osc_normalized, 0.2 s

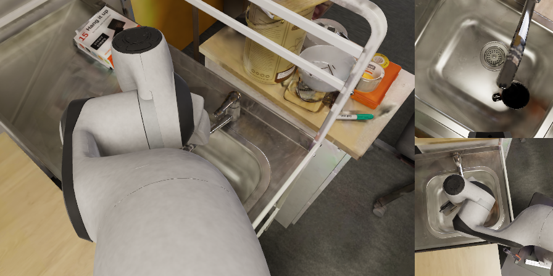R 515 -18 241, 0 0 -100, -44 -90 0, 0. Camera 156 -14 837, 49 -14 -86, -28 -96 -1

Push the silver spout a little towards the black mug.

[0.069, -0.010, -0.034, 0.000, -0.003, -0.090, 1.00]
